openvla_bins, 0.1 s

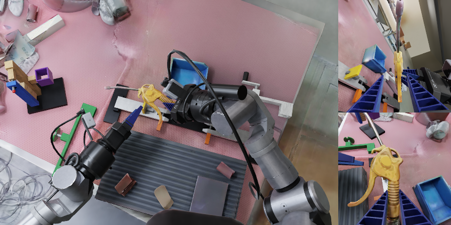R -7 -38 993, -66 -14 74, 46 -86 24, 23. L -96 -8 964, 52 -76 38, 38 -19 -90, 47. Camera 1105, 0 -32 -95

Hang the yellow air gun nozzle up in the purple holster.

128 128 128 128 128 128 0 132 123 130 127 129 128 116
